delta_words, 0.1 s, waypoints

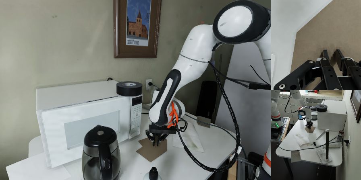R 141 535 655, -2 100 2, -100 -2 2, 20. Camera 551, 1 30 95, 100 -4 0

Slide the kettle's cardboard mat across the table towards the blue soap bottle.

R left 2 down 18 near 35 tipnear 1 tipright 1 close 1
